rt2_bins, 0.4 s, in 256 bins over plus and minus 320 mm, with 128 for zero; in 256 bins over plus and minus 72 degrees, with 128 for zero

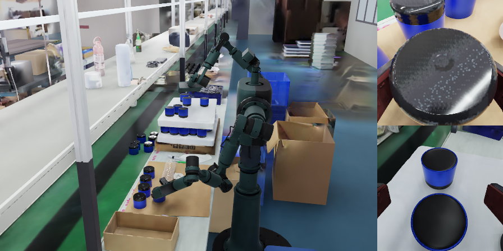R 417 -465 289, 29 -78 -55, -94 -34 -1, 76. L 417 425 44, 62 -52 -59, -65 -76 -1, 59. Camera 86 1829 897, 13 -93 -34, -99 -14 0

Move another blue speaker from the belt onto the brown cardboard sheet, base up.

0 128 128 128 128 128 128 31 128 128 128 129 128 128 31
